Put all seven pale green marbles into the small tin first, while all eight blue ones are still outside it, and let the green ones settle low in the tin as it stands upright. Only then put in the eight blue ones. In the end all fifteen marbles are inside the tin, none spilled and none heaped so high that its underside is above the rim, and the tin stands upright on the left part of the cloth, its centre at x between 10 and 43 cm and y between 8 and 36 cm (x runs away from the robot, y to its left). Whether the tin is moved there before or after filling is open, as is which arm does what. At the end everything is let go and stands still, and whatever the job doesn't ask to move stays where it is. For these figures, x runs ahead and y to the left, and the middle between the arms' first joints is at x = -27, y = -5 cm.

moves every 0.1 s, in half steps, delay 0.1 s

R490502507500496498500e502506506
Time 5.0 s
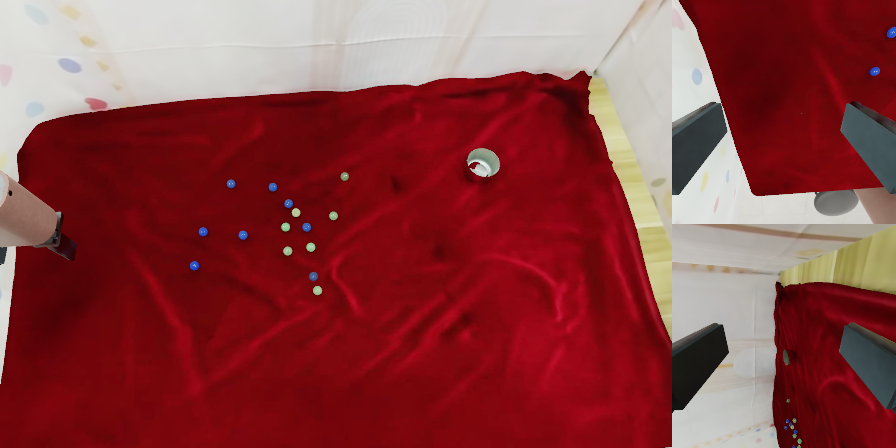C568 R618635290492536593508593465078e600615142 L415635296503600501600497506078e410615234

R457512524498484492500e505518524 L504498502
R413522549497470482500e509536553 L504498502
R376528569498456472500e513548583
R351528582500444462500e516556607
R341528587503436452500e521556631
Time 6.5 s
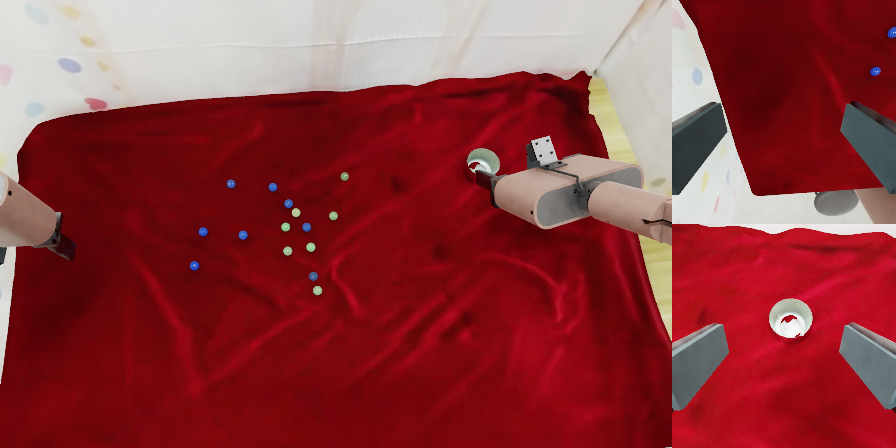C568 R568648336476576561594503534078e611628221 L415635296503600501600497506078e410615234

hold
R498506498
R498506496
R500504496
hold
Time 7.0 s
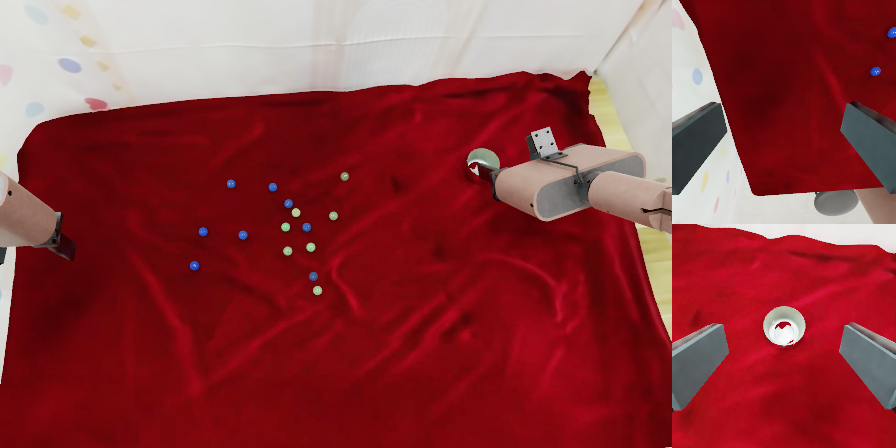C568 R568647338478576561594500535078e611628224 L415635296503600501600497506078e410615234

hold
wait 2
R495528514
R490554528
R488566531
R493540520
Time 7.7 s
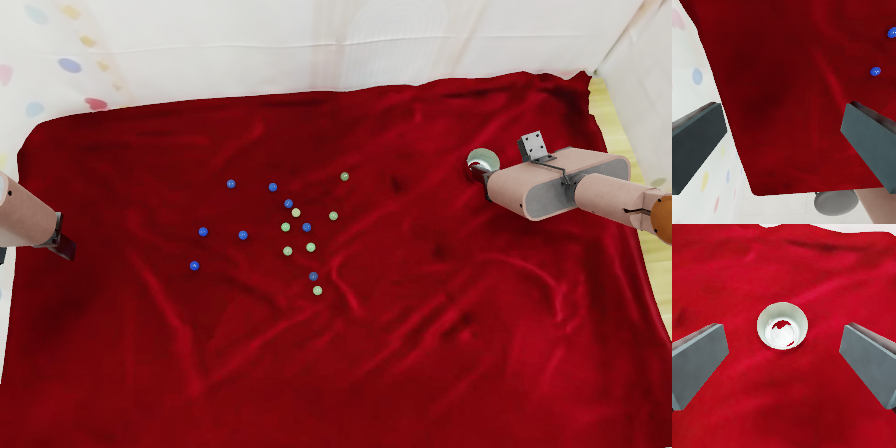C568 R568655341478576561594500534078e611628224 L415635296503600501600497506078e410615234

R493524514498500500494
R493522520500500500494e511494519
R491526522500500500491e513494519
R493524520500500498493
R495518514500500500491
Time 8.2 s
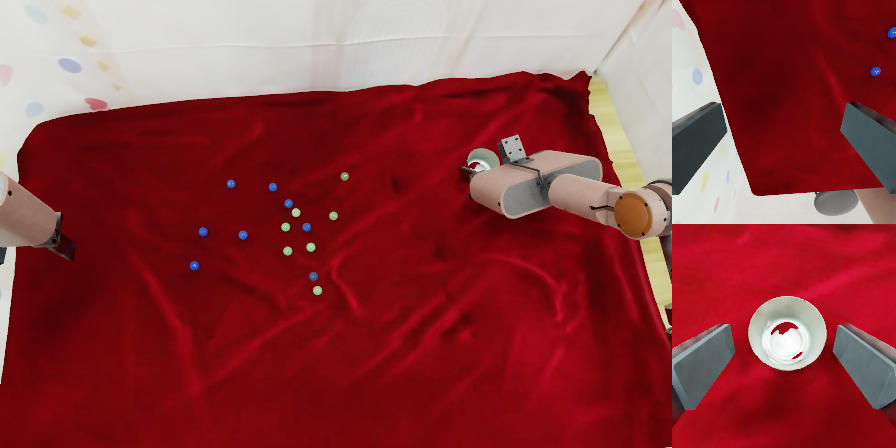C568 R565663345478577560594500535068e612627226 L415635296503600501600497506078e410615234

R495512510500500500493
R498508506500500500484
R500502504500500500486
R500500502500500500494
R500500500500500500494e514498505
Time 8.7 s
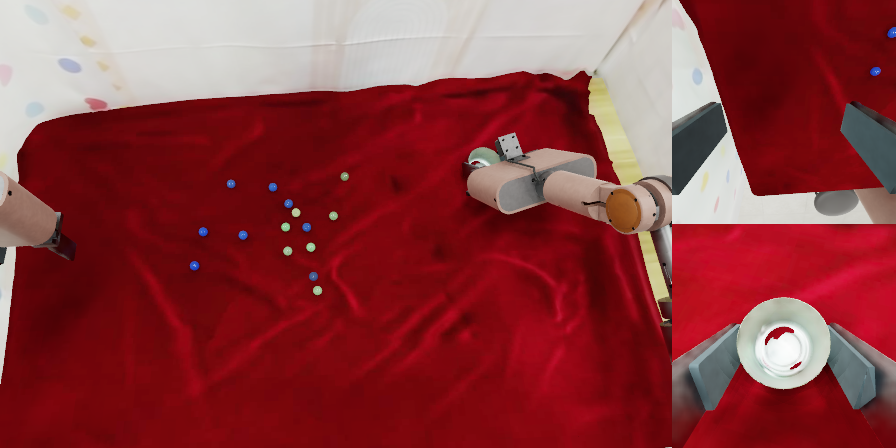C568 R565665347479577560594500534053e612626228 L415635296503600501600497506078e410615234

R500492500500500500494e516498507
R500484500500498498504
R494472498
R486462493
R469460484
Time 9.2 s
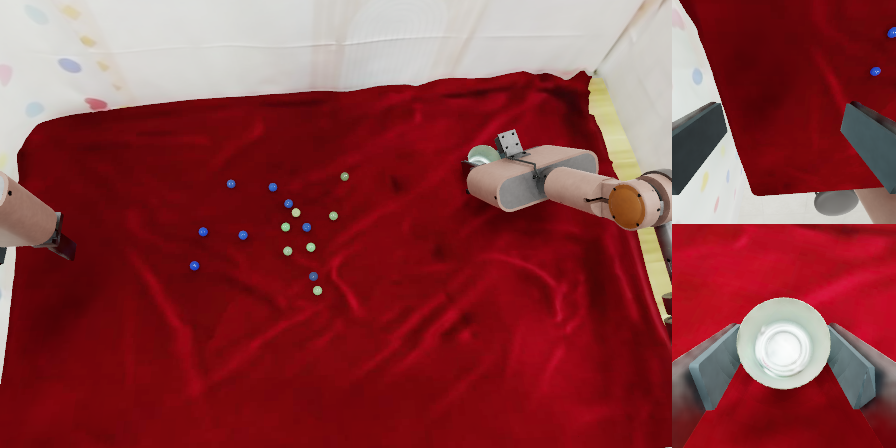C568 R564662346479577560594499535053e613626229 L415635296503600501600497506078e410615234

R455464479
R469478486
R490492495e506500502
Re512500503
hold
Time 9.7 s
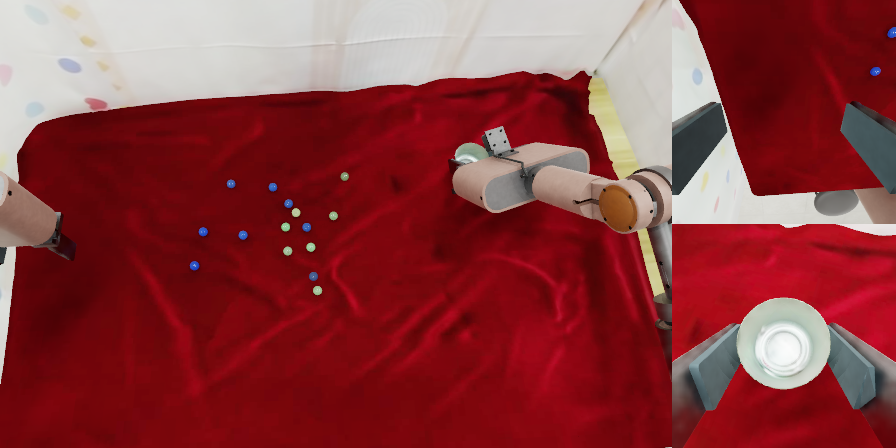C568 R558656343478577560594499535053e610625229 L415635296503600501600497506078e410615234

hold
hold
R472498494500496502500e498498502
R403496481502482504500e483494511
R322492454502464506500e469486524
R260492421502448506500e452478533
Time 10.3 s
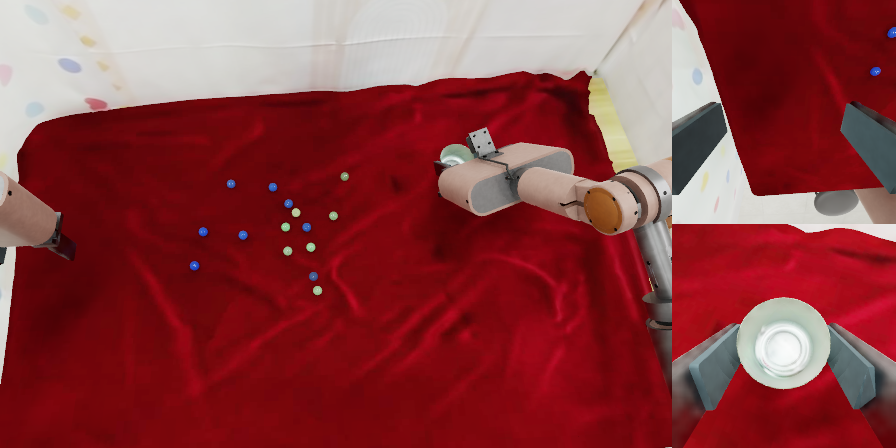C568 R546655341472576558591500542053e608624231 L415635296503600501600497506078e410615234

R238494389502442504500e444472541
R249504366500440500500e442468543
R285512360500444496500e444464541
R337520373502454494500e452468535
R388522398502464494500e464474526
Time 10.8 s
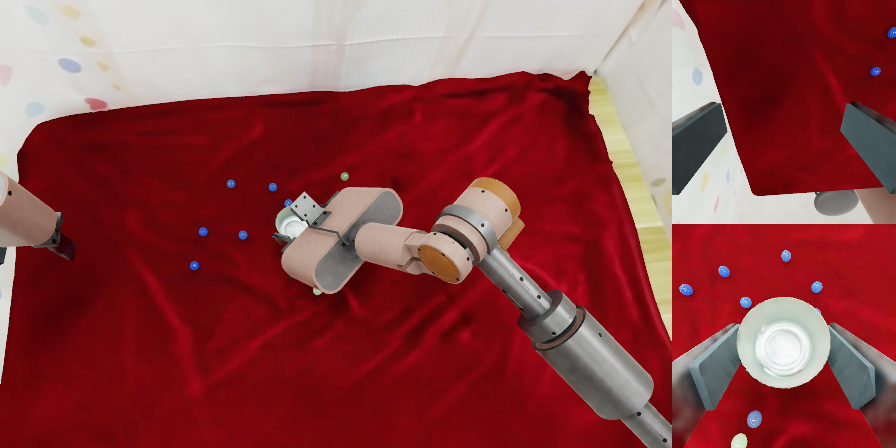C568 R486656311447576538560502580053e595618240 L415635296503600501600497506078e410615234

R435518436502478494500e477482517
R477508475500492496500e490492507
R496502496
hold
hold
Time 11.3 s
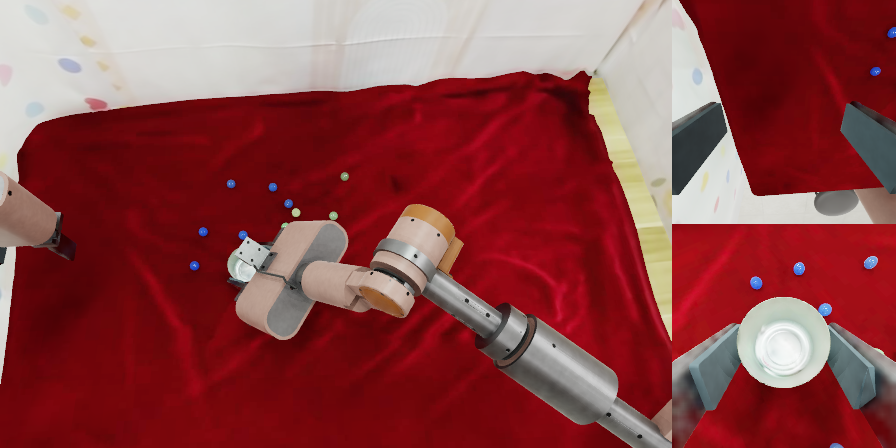C568 R474658300444577531549500587053e590614243 L415635296503600501600497506078e410615234

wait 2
R500518500
R500536500
R500534498
R500524498
R500514500
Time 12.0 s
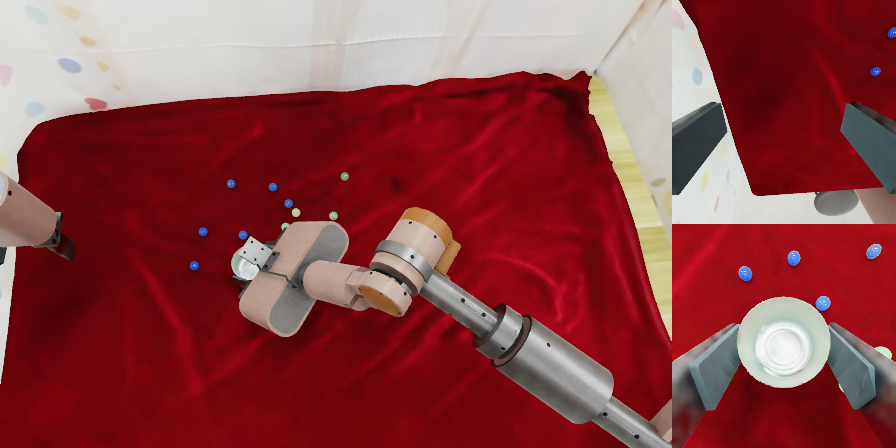C568 R475663302445577532549499587053e590614243 L415635296503600501600497506078e410615234

R500508500
R500504498500500500514
R500502498500500500511
R502500498500500500507e510498509
R504496498e512498509
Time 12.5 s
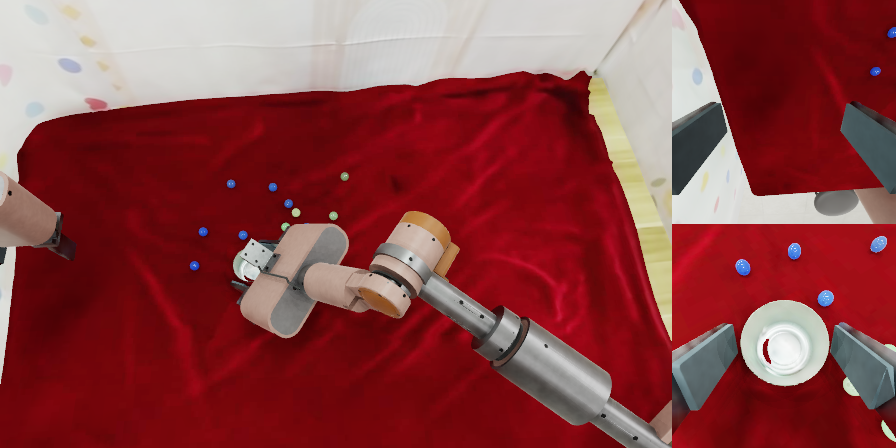C568 R475665301445577532549499587065e591615243 L415635296503600501600497506078e410615234

R514482493
R523470487
R527456483
R529446484
R517464491
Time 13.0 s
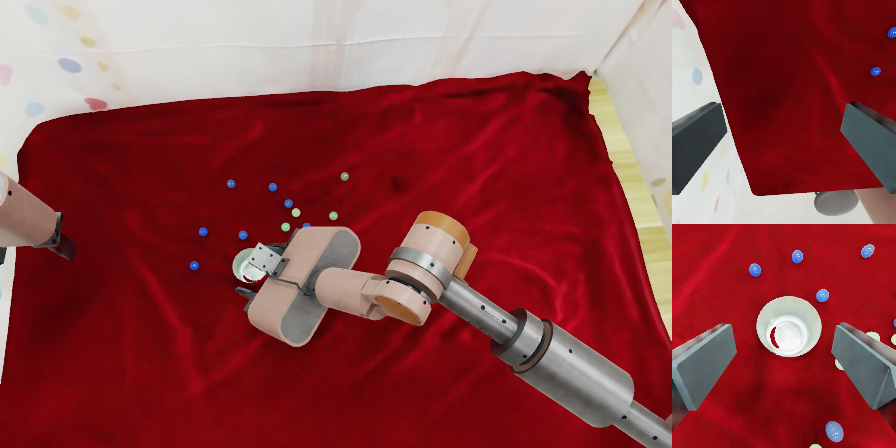C568 R479657298444577531549499587067e595616244 L415635296503600501600497506078e410615234

R506488498
hold
hold
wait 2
R508496498e506506494
R536482498498504500500e515516479
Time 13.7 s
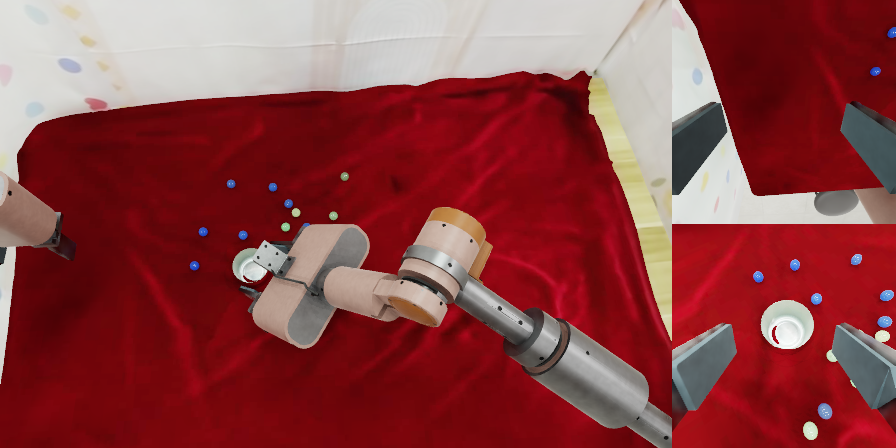C568 R480654297444577532549500587067e597616243 L415635296503600501600497506078e410615234

R576468502494510500500e526530461
R620458511492518498500e535538444
R661460517492524496500e544542432
R695466517492530492500e548540425
R716478512491534487500e546536424
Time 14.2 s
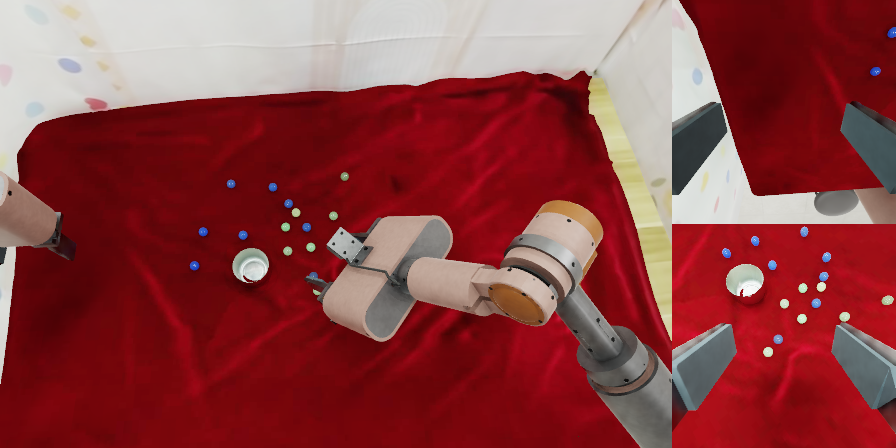C568 R508646299451580535560502580067e605624232 L415635296503600501600497506078e410615234

R708486500491532487500e542528432
R673494490493528490500e537520444
R611498488494518492500e524512465
R546500495498506496500e509504486
R508498500
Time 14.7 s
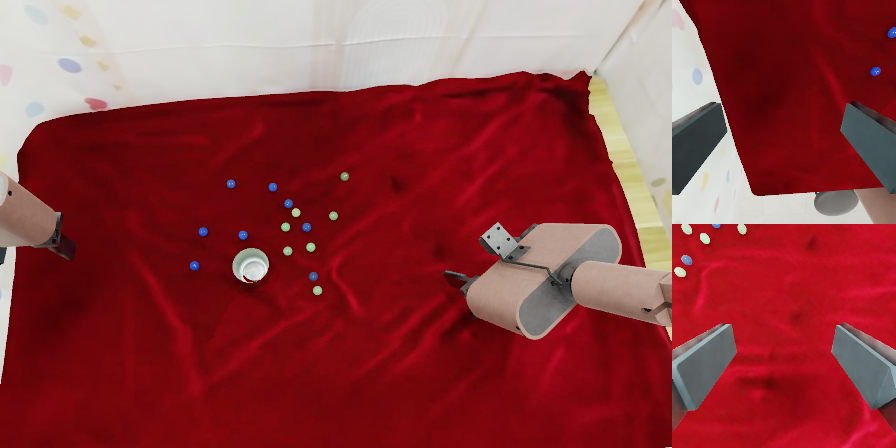C568 R550644299468587538576499565067e614629219 L415635296503600501600497506078e410615234

hold
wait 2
L512502507e504498504
L547510525500502498500e511494513
L592520543e523488525
L633528551498506498500e534480536
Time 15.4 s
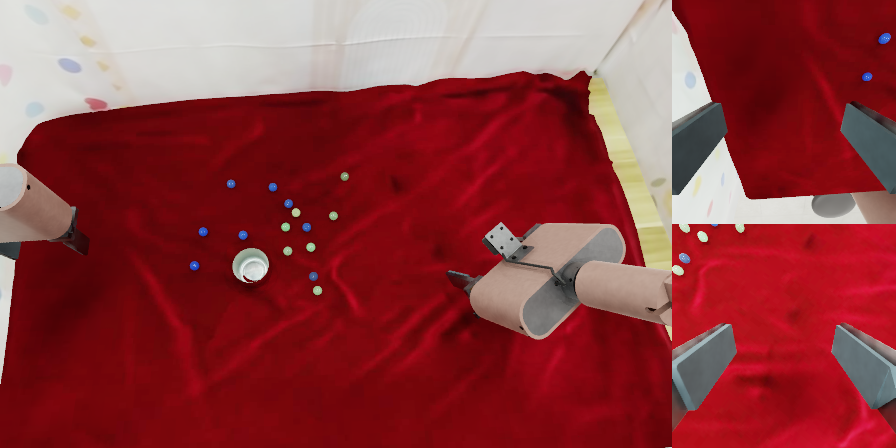C568 R551644299469587538576499565067e614629219 L421637299503600501600496507078e412615236

L665536551496508498500e544474542
L682542542496506500500e549470547
L685544526498506502500e554466545
L674546512500504506500e554466543
L652546500500500508500e550464539
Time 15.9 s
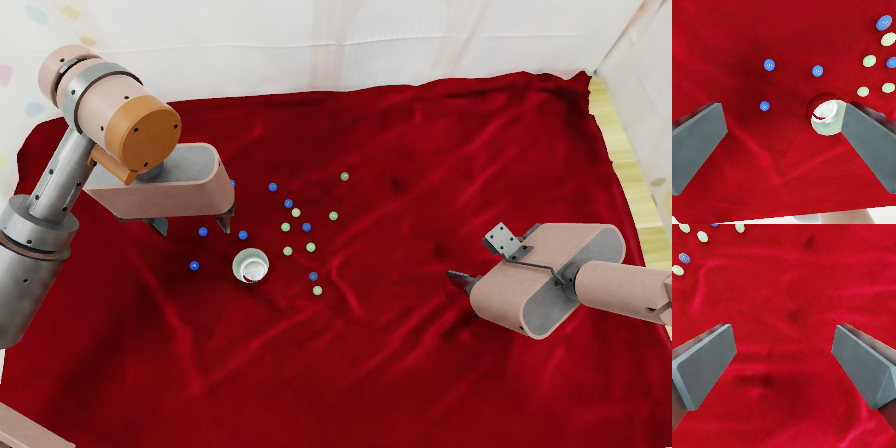C568 R551644299469587538576499565067e614629219 L463647310504600500600496505078e422608246

L621542493500500508500e544468533
L585532493502500506500e533476522
L548520495e519486513
L518508497e508494506
L504502498
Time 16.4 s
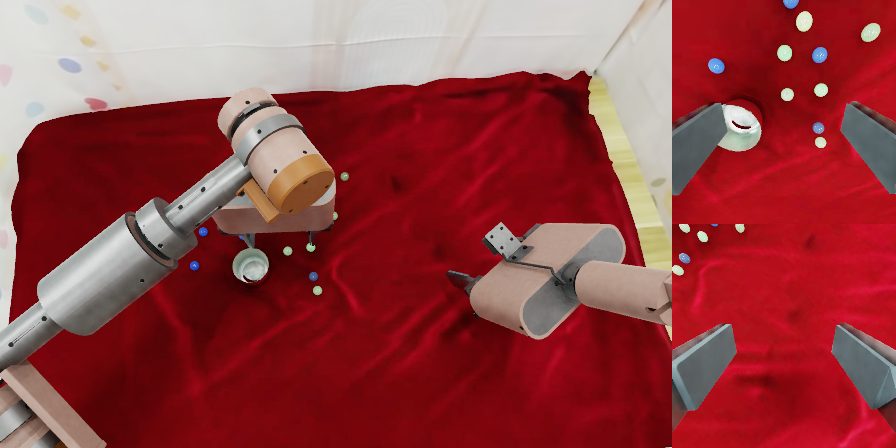C568 R551644299469587538576499565067e614629219 L487655309500600500600500506078e431602252

hold
hold
hold
L500512500500500500460
L502522500500500500460
L502526500500500502464
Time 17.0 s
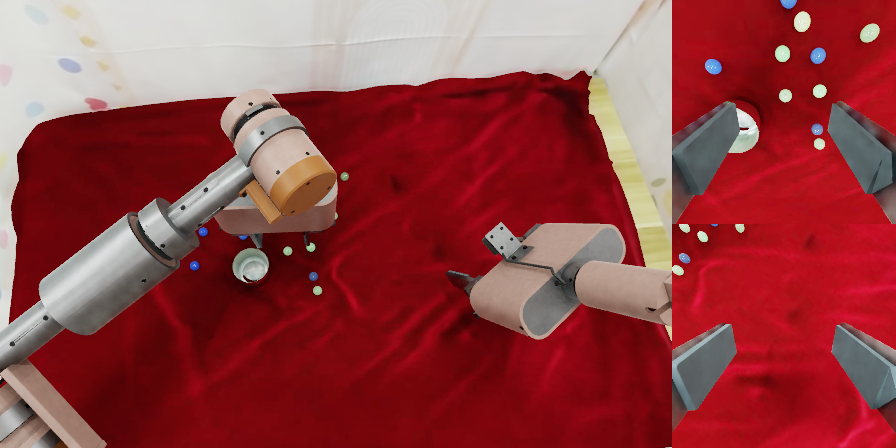C568 R551644299469587538576499565067e614629219 L488656309500600500600500506051e431602253

L502528500500500502482e492496506
L502528500500500500492e488494505
L500528498
L500526500
L502528500
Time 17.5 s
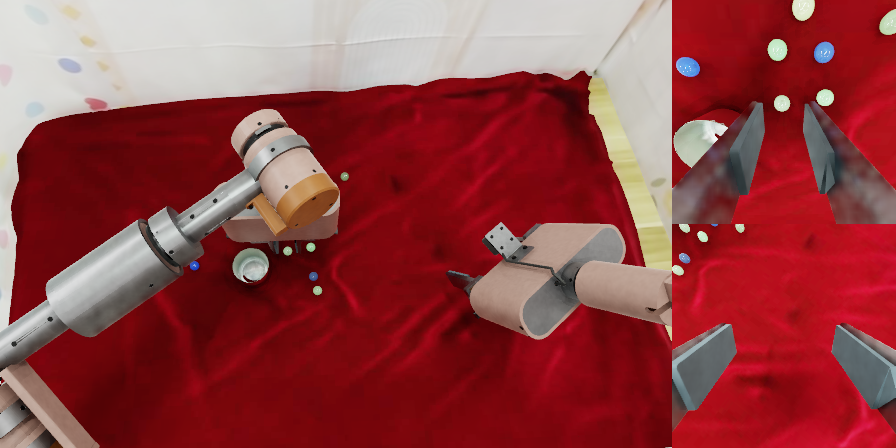C568 R551644299469587538576499565067e614629219 L489663309500600500600500506026e430602252

L500528500
L500528500
L500518498
L498512498
L500510500
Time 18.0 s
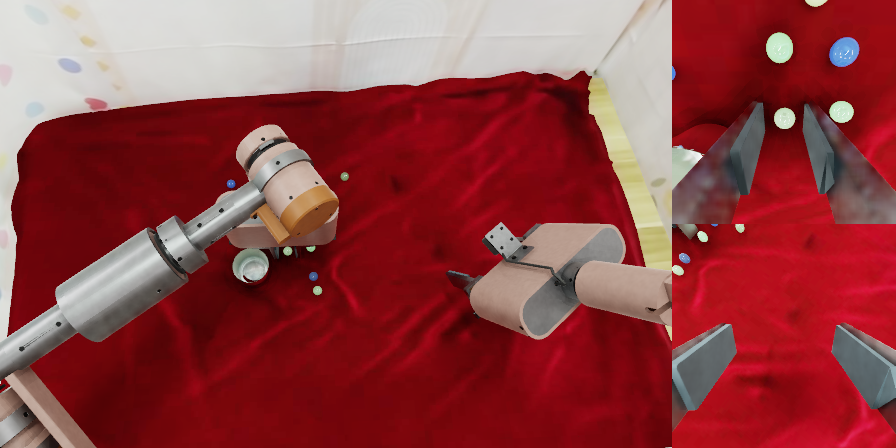C568 R551644299469587538576499565067e614629219 L488669309500600500600500506026e430604251

L500506500500500500483
L500504500500500500483
L500498500500500500494
L500494500
L500482500
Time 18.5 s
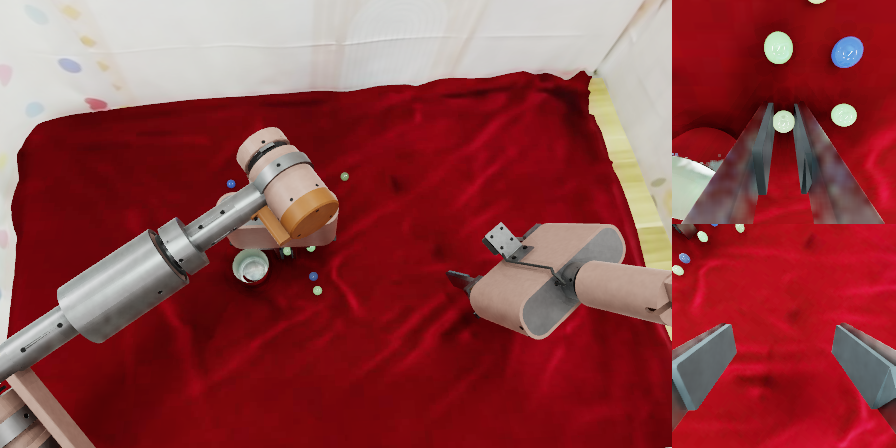C568 R551644299469587538576499565067e614629219 L488670309500600500600500506012e430604251

L500472500
L492454496500500500506
L486442491
L490464493
L498490498
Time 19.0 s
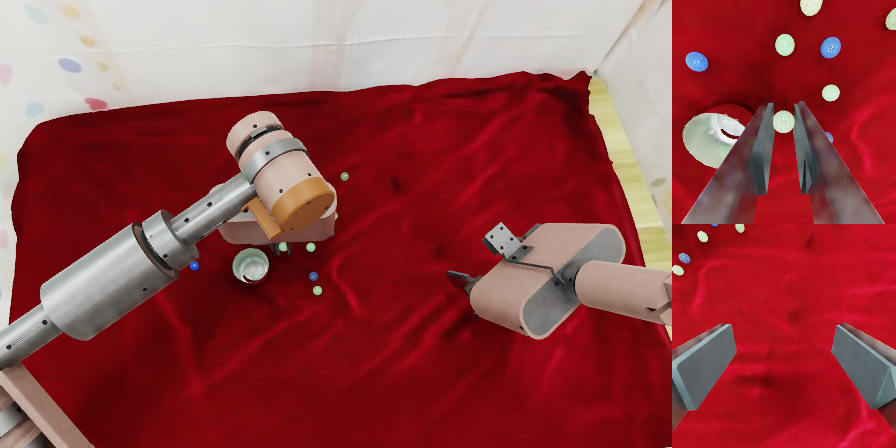C568 R551644299469587538576499565067e614629219 L487661308500600501600500506012e429603252

L500500500
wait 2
L481496487492500504500e492498504
L448490461479500509500e478492507
L440488457479500511500e474494507
L465494478490500505500e484496503
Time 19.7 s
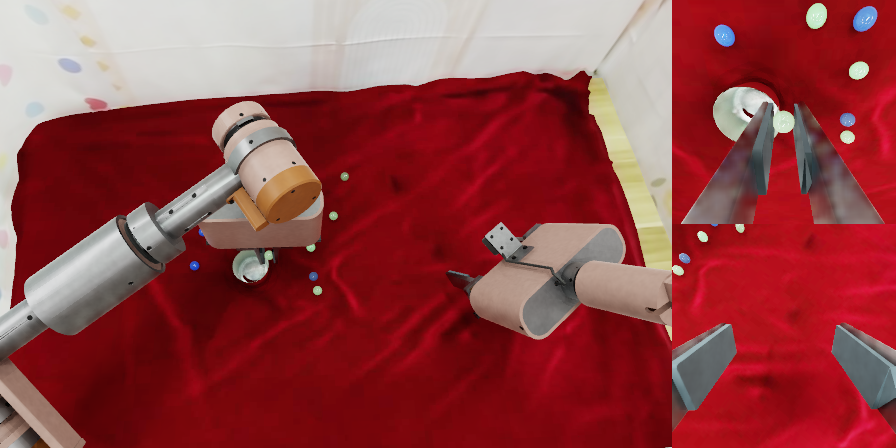C568 R551644299469587538576499565067e614629219 L481659302496600492600505506012e426602253

L492498496
hold
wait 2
L502506500
L506512500
L506516500
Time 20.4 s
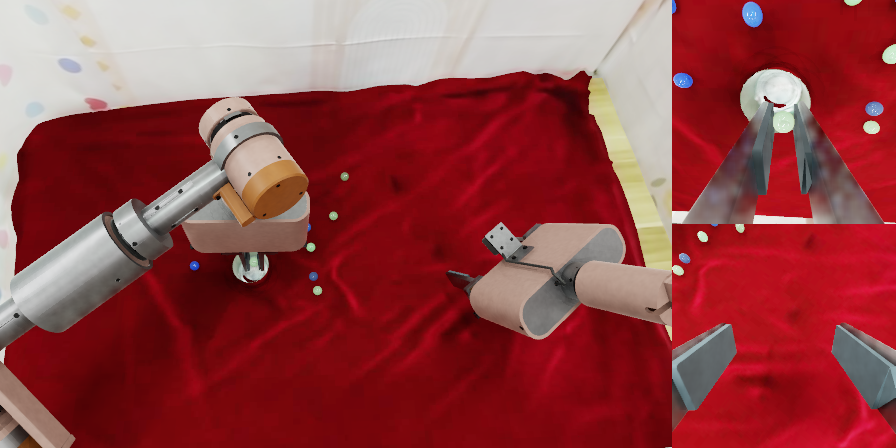C568 R551644299469587538576499565067e614629219 L478659301494599489600506506012e424602253

L504510500
L502506498500500500509
L500506500
L500504500500500500514
L500500500500500500506
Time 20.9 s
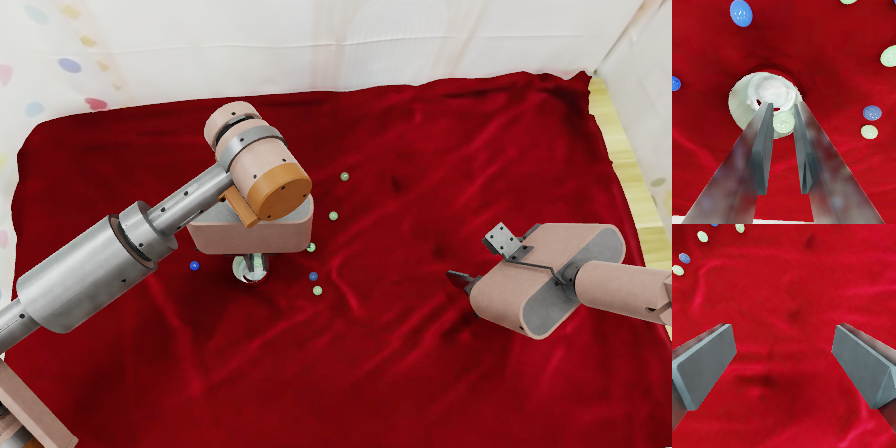C568 R551644299469587538576499565067e614629219 L479661301495599489600506506017e425601253

L497484516500500500504
L496470534
L498476528
L499492510
hold
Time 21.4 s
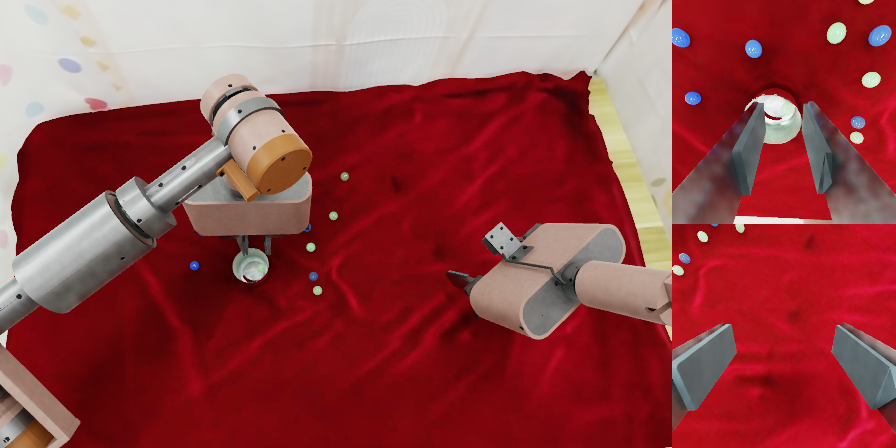C568 R551644299469587538576499565067e614629219 L478657306495599490600506506024e426598256

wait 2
L513510517502500498500e508494504
L537528552512500495500e524486509
L552542579519500491500e533482512
L542534568516500493500e529484512
L518516531508500498500e514492505
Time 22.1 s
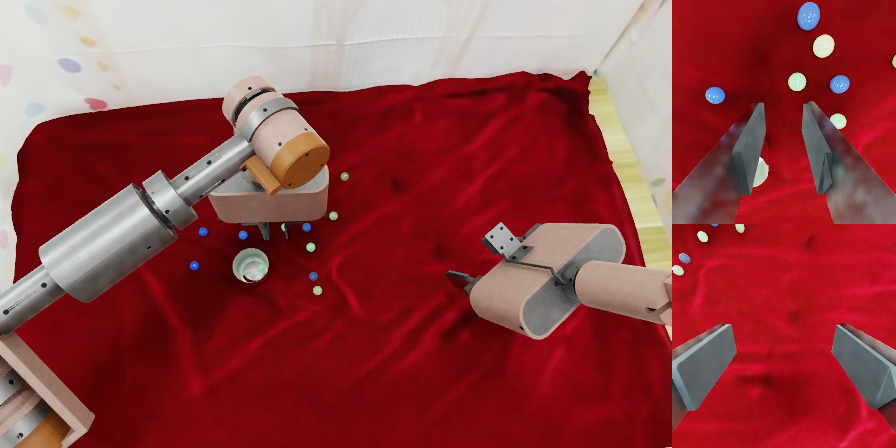C568 R551644299469587538576499565067e614629219 L486663316500600497600500506024e430596257

L504504506
hold
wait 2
L498508500
L498516500
L498522500
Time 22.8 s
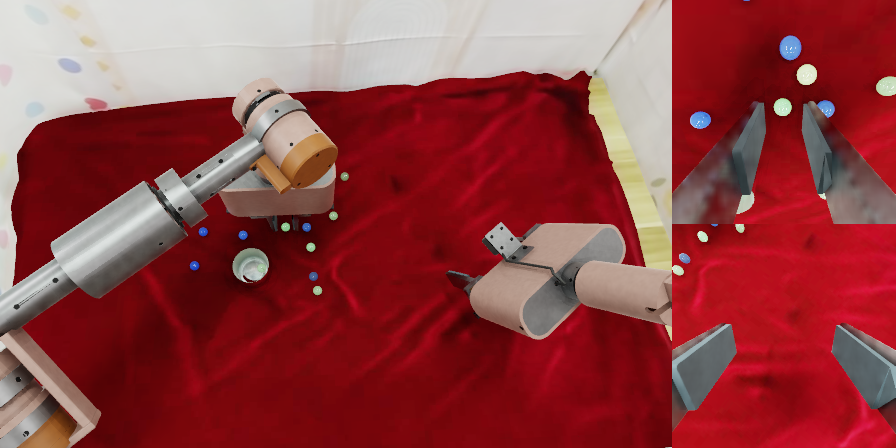C568 R551644299469587538576499565067e614629219 L487665318500600500600500506024e432596258

L500526500
L500522500
L500516498
L500508498500498500484
L500504500500500500484
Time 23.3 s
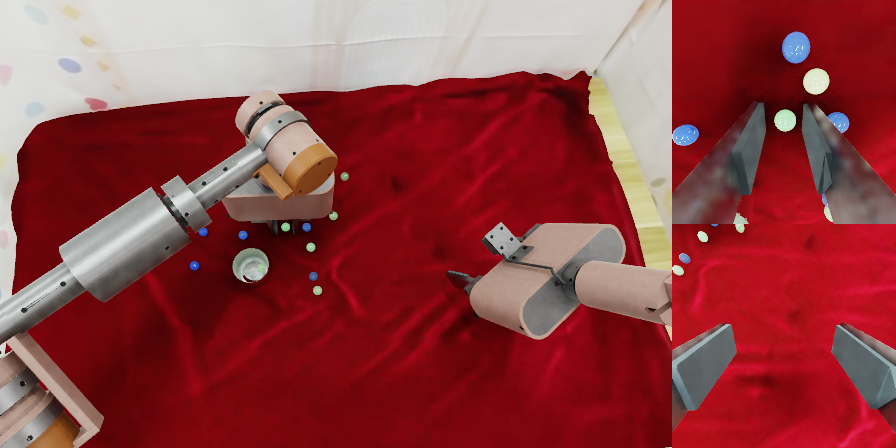C568 R551644299469587538576499565067e614629219 L487669318500600500600500506020e432596257

L500498500500500500494
L500496500
L500482500
L500470500
L485458477496500502500
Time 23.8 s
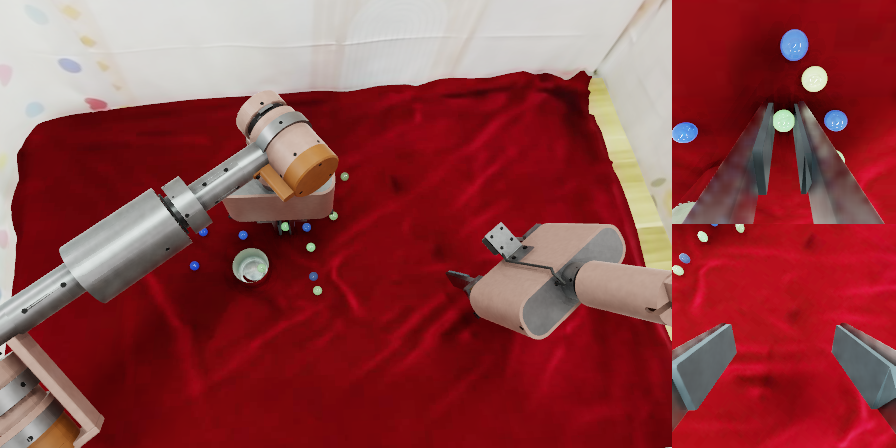C568 R551644299469587538576499565067e614629219 L487668318500600500600500506012e432596257

L472450456492500504500
L482470471494500502500
L494492492
hold
hold
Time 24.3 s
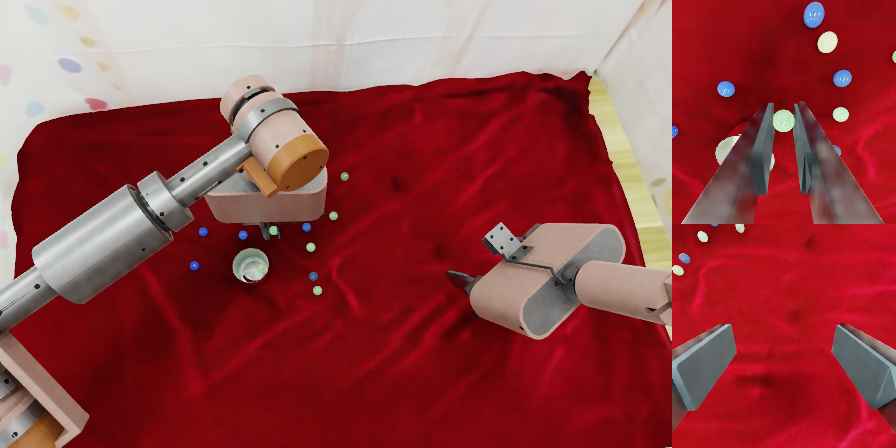C568 R551644299469587538576499565067e614629219 L484660313497600497600503506012e428597257

L485494475494500502500e492506496
L460478434484500507500e475516489
L452476425481500509500e471516486
L474488461490500503500e484510493
L493498490
hold
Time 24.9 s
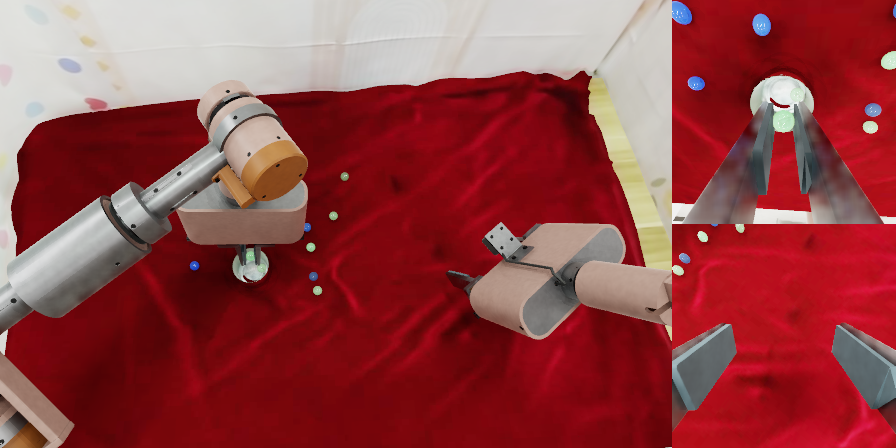C568 R551644299469587538576499565067e614629219 L476657302493599487600508506012e425599255

hold
hold
L500506504
L500514508
L500512508
L500512506
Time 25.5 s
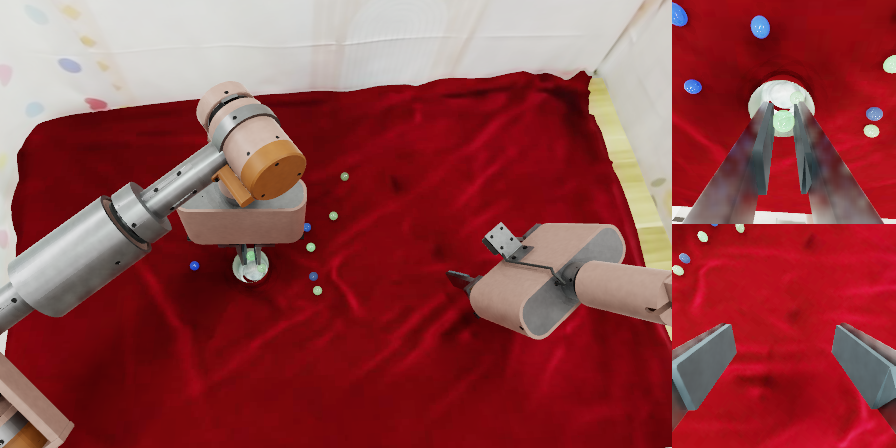C568 R551644299469587538576499565067e614629219 L476658303494599486600507506012e425599255

L500514506
L500512504
L500508502
L500508500
L500504500500500502506
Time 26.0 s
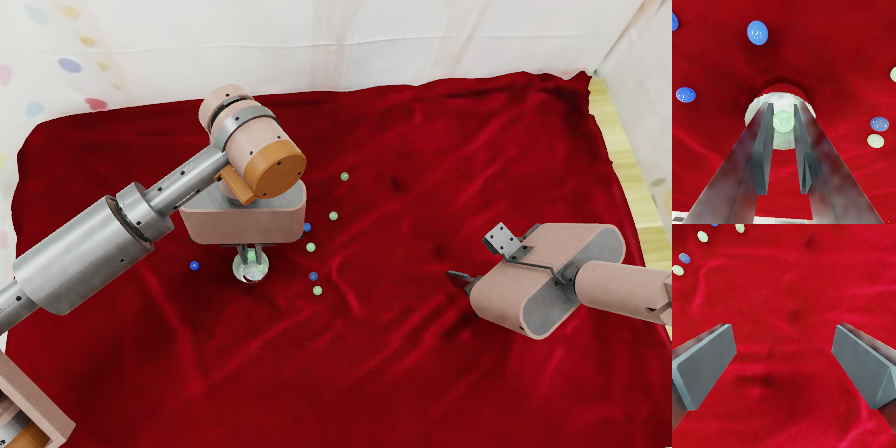C568 R551644299469587538576499565067e614629219 L476661304494599486600507506012e425599255

L500498500500500502506
L514482497500500500509
L529468492500500500507
L522476493
L510490499
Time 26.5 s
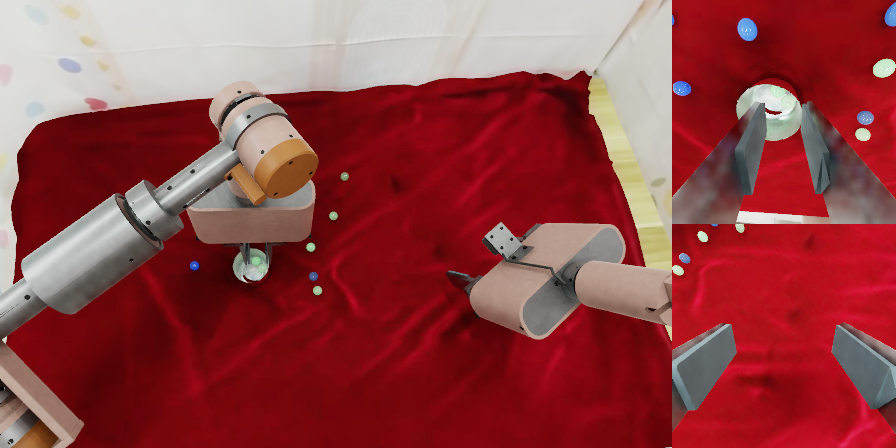C568 R551644299469587538576499565067e614629219 L480658303494599486600507506023e427599256

hold
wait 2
L519510511506500498500e510502499
L566530532516500493500e534504496
L602542546523500489500e554504493
L588532535519502491500e550502493
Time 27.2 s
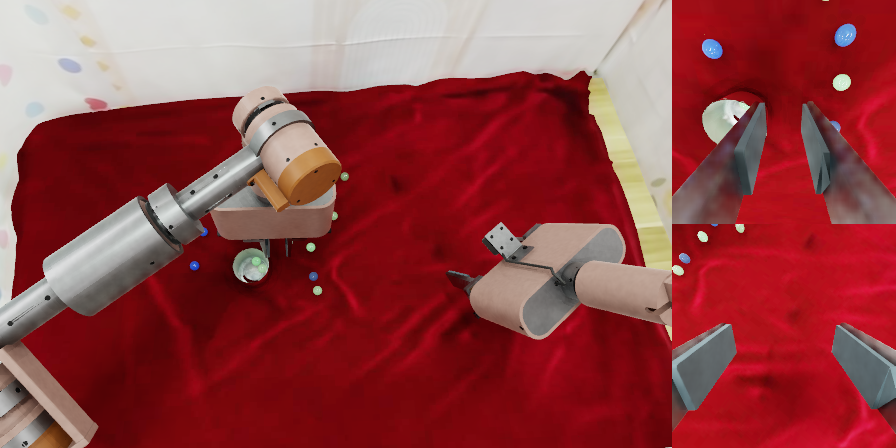C568 R551644299468587538576499565067e614629219 L488661307497600494600504507023e431598256

L541514514508502494500e522502495
L512502501
hold
hold
hold
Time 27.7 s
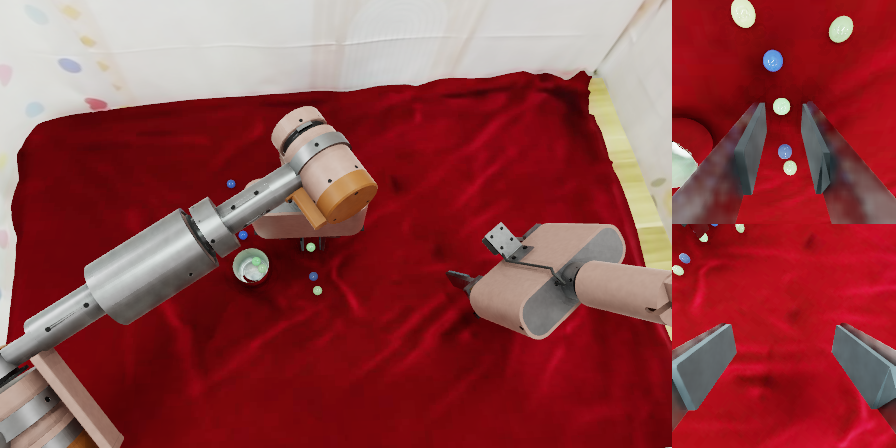C568 R551644299468587538576499565067e614629219 L497664310501600500600499506023e437599255

hold
L500510500
L498518500
L498524500
L500528500
L500522500
L500514500
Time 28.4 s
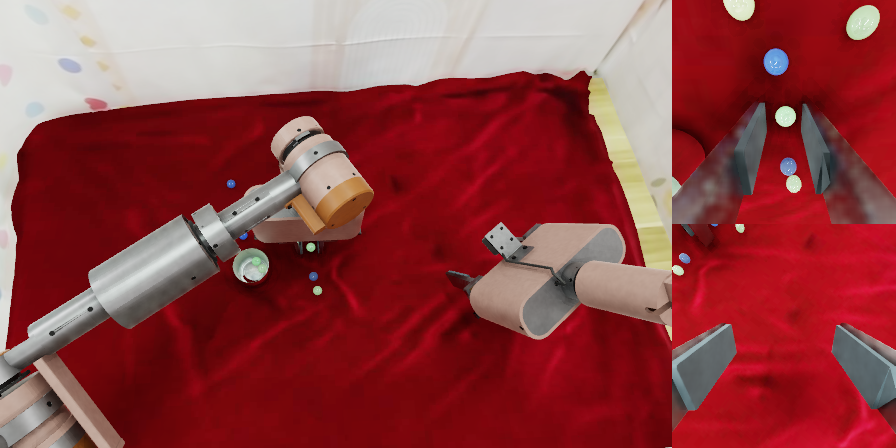C568 R551644299468587538576499565067e614629219 L497668310501600500600500506023e437600254

L500508500500500502485
L500504500500500500485
L502498500500500500494
L502494498
L500482500
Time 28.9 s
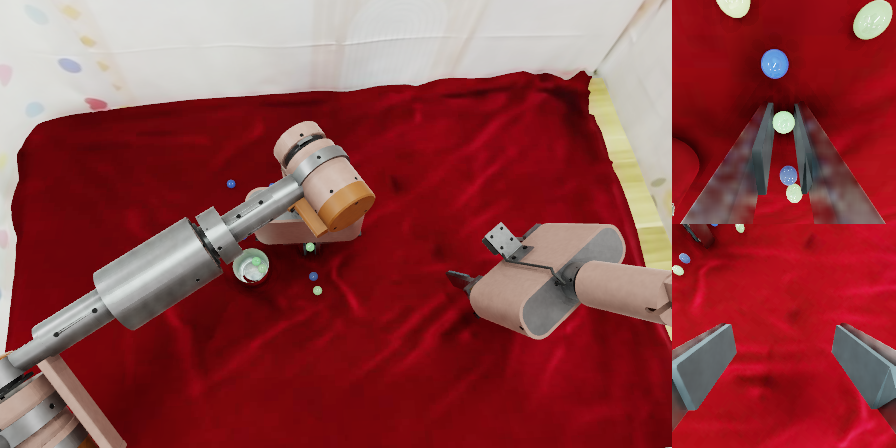C568 R551644299468587538576499565067e614629219 L497670311500600500600500506013e437600254

L500470500
L477458487500500500505
L451448473498500500500
L463468482
L488492495
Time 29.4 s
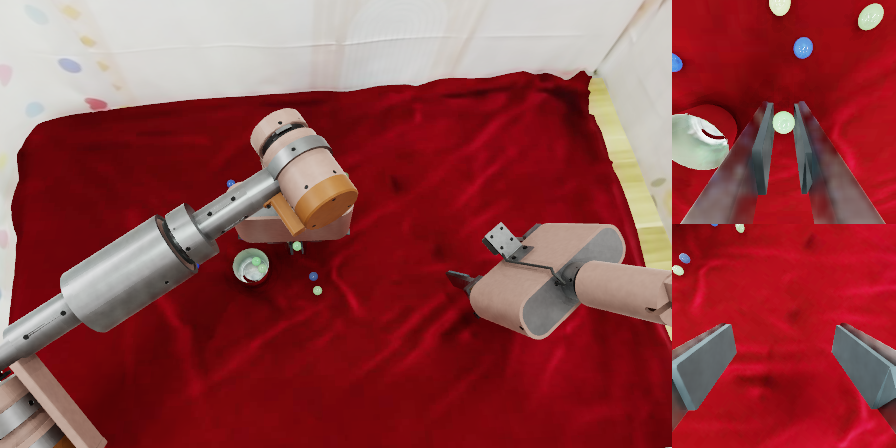C568 R551644299468587538576499565067e614629219 L491661308499600499600501506013e432601254

hold
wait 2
L483494489e486508493
L440482463496500502500e453526479
L403472443494500504500e428536466
L411476451e436530468
